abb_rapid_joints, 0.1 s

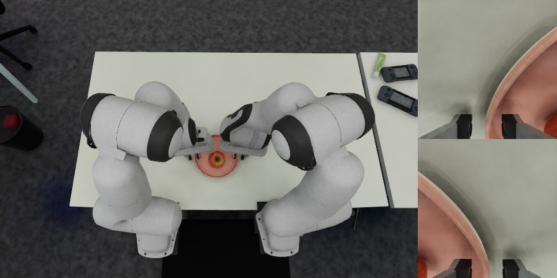R joints 14 16 10 -156 38 146 35, 252 -95 19, -46 23 -86, -11 -97 -20, 27. L joints -8 16 -14 -157 -35 147 54, 252 101 19, -46 -22 -86, 10 -97 20, 27. Camera -39 51 1126, 32 -1 -95, -1 -100 1
T_ROB_R: MoveAbsJ [13.5,16.1,10.1,-156.5,38.1,145.5,35.0], vmax, fine, tool0;
T_ROB_R: g_MoveTo 26.9;
T_ROB_L: MoveAbsJ [-7.8,16.5,-14.3,-157.0,-35.4,146.9,53.6], vmax, fine, tool0;
T_ROB_L: g_MoveTo 27.1;

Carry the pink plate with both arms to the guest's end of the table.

T_ROB_R: MoveAbsJ [13.7,15.9,9.9,-156.6,37.5,145.4,35.7], vmax, fine, tool0;
T_ROB_R: g_MoveTo 0.0;
T_ROB_L: MoveAbsJ [-7.9,16.3,-14.1,-156.9,-35.2,146.2,53.4], vmax, fine, tool0;
T_ROB_L: g_MoveTo 0.0;
